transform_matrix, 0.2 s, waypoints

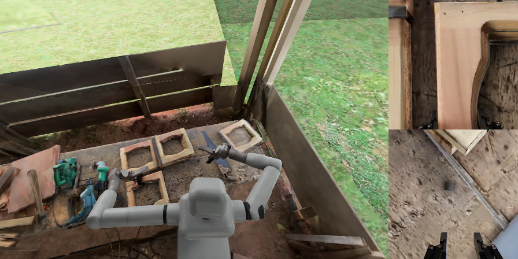R 433 -69 78, 19 31 -93, 87 -50 1, 36. L 306 458 19, 11 -37 -92, -95 -31 1, 54. Camera -120 44 1337, 56 -1 -83, -4 -100 -2
right matrix: 0.463 0.866 0.189 0.433 0.807 -0.500 0.314 -0.069 0.367 0.007 -0.930 0.078; gripper: 0.036
left matrix: 0.292 -0.950 0.108 0.306 -0.875 -0.311 -0.371 0.458 0.386 0.014 -0.922 0.019; gripper: 0.054

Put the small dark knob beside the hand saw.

right matrix: 0.457 0.869 0.188 0.442 0.804 -0.495 0.329 -0.028 0.379 0.001 -0.925 0.082; gripper: 0.040
left matrix: 0.297 -0.949 0.108 0.306 -0.879 -0.316 -0.357 0.463 0.373 0.011 -0.928 0.017; gripper: 0.013
